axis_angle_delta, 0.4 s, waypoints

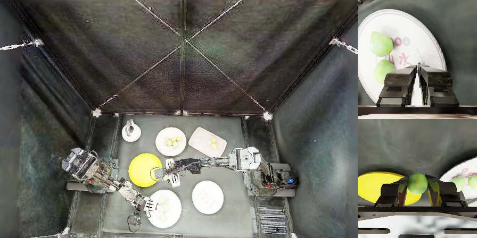R -10 78 60, -14 42 -90, -95 -30 0, 31. L -172 143 17, -21 -41 -89, 17 88 -45, 0. Camera -233 1 1252, 45 1 -89, 3 -100 0

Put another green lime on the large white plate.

right position: -14.5 -3.5 1.7; rotation: 0.27 0.08 -0.96 6.6; gripper: 0.0
left position: 0.4 0.6 -0.6; rotation: 0.84 -0.53 -0.08 1.6
